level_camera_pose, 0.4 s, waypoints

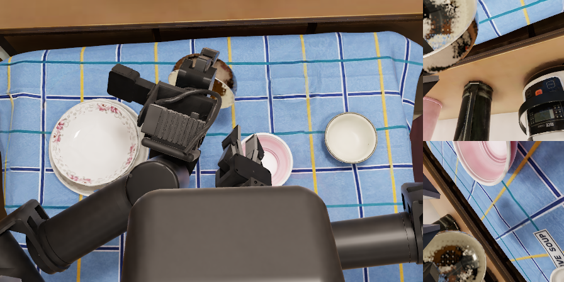R 57 929 210, 4 55 84, -82 -47 34, 31. L -4 884 344, 25 63 74, 21 -78 59, 17. Camera 1084, 0 98 22, 100 0 0
R514732302504555584418453534031 L499721336525563574521422559017

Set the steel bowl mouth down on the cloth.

R528739293493584554422462550032 L492726329532521592507402520000
